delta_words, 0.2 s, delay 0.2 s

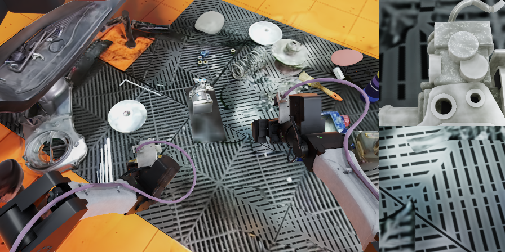R 241 687 410, -7 75 66, 99 -1 11, 93. L -128 827 366, -15 61 78, 98 2 18, 65. Camera 854, 0 86 51, 100 0 0

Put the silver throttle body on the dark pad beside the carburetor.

R right 39 up 1 near 35 tipnear 4 ccw 1 open 1 L up 29 near 1 tipaway 0 close 42
